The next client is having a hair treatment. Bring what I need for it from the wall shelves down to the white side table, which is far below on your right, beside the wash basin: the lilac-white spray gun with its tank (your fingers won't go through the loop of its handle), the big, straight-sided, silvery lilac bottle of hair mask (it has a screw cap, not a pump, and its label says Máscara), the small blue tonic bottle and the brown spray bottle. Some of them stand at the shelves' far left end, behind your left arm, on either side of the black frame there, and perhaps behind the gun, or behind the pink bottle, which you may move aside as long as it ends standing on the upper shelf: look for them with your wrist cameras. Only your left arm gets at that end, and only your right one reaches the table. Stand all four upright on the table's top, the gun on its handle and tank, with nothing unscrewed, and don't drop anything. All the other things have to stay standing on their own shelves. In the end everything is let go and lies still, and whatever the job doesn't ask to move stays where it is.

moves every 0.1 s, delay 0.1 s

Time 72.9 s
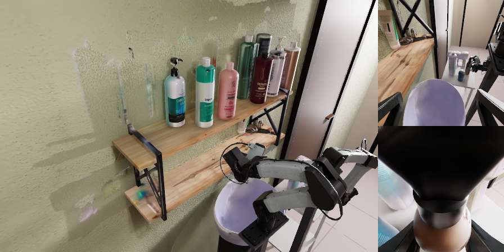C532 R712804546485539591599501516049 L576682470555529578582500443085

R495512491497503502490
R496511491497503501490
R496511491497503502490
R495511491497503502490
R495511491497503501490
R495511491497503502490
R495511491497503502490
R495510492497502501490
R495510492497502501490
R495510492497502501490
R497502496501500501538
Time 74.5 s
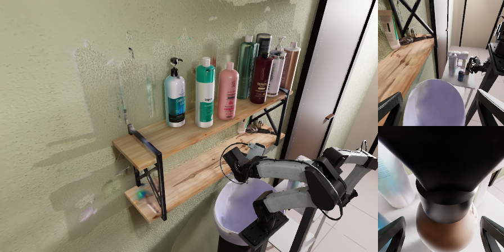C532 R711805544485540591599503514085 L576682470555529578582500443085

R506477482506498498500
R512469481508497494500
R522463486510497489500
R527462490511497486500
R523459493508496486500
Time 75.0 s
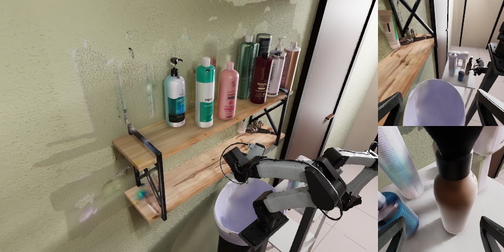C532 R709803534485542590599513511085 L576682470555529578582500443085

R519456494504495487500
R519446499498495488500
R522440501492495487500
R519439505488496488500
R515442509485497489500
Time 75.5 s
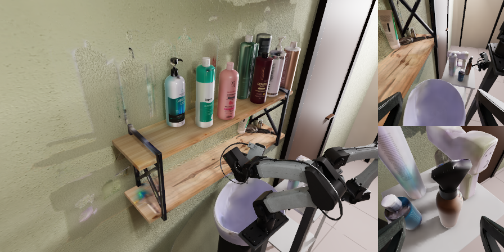C532 R712786531484549586599508514085 L576682470555529578582500443085

R507452510486498493500
R506459510487500495500
R507469508490502495500
R506474507492502495500
R507482506497502496500
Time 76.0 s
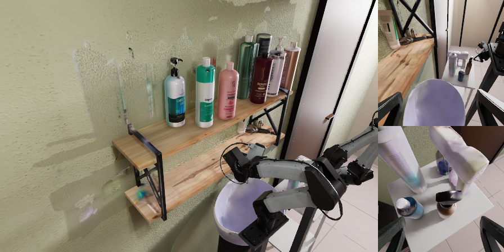C532 R712770533485567573599504516085 L576682470555529578582500443085

R508486506500501497500
R509488507502501497500
R508487508504500497500
R508486508505499497500
R508485509505499497500
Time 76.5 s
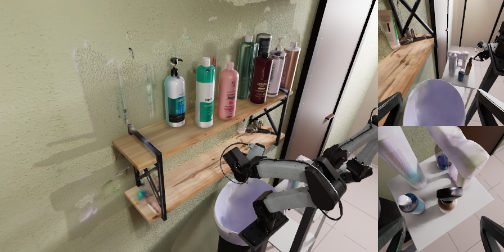C532 R712770532487571569599505514085 L576682470555529578582500443085

R507487508505499497500
R502491506504499499500
R499495504503499500500
R498497503
R500498502
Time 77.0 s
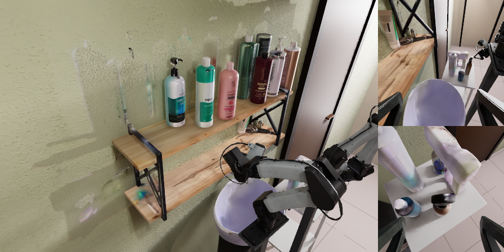C532 R714767534488569572599501515085 L576682470555529578582500443085

hold
hold
hold
hold
hold
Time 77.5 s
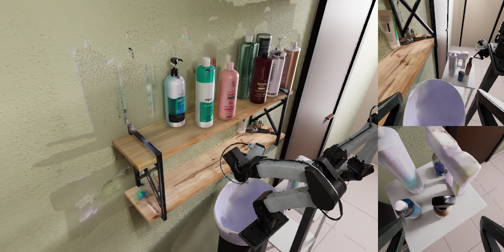C532 R714766534488568572599501515085 L576682470555529578582500443085

hold
hold
hold
hold
hold
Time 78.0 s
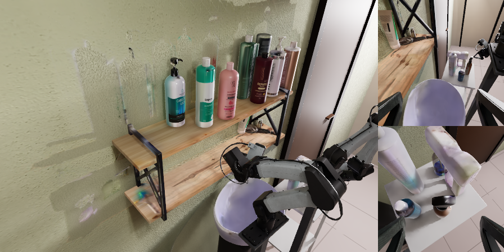C532 R714766534488568572599501515085 L576682470555529578582500443085

hold
hold
hold
hold
hold
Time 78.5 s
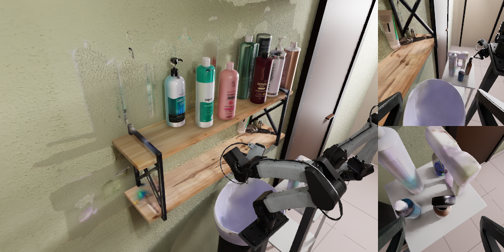C532 R714766534488568572599501515085 L576682470555529578582500443085

done
